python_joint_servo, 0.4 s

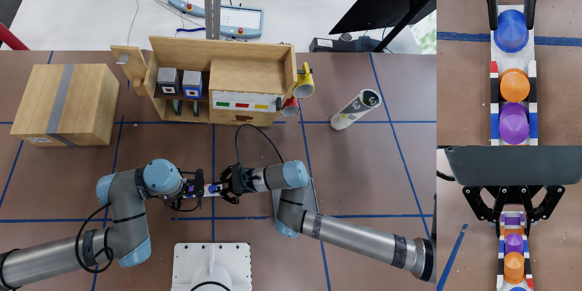R joints 20 -62 75 -6 111 1, 309 -17 43, -4 78 -63, 100 4 -1, 25. L joints -19 -120 -99 -96 -103 10, 301 119 17, -1 0 -100, -100 -4 1, 47. Camera 196 -10 811, 34 -2 -94, -2 -100 2
right.servo_j([0.354, -1.083, 1.306, -0.109, 1.940, 0.011])
right.gripper.move(0.025)
left.servo_j([-0.324, -2.091, -1.726, -1.674, -1.796, 0.172])
left.gripper.move(0.047)

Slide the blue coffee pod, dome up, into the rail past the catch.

right.servo_j([0.351, -1.079, 1.302, -0.109, 1.939, 0.009])
right.gripper.move(0.000)
left.gripper.move(0.007)
